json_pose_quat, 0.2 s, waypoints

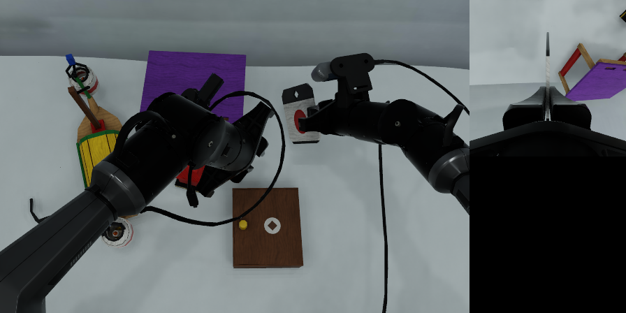R 498 -105 152, 46 42 -78, -38 89 25, 3. L 382 6 222, 23 -33 -91, -73 56 -39, 21. Camera 163 18 791, 36 2 -93, 6 -100 0
{"right": {"position": [0.498, -0.105, 0.152], "rotation": [0.275, -0.151, 0.932, 0.179], "gripper": 0.003}, "left": {"position": [0.382, 0.006, 0.222], "rotation": [0.034, -0.421, 0.883, -0.205], "gripper": 0.021}}

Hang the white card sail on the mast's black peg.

{"right": {"position": [0.478, -0.106, 0.165], "rotation": [0.336, -0.205, 0.913, 0.106], "gripper": 0.000}, "left": {"position": [0.386, 0.000, 0.222], "rotation": [0.037, -0.419, 0.882, -0.213], "gripper": 0.022}}
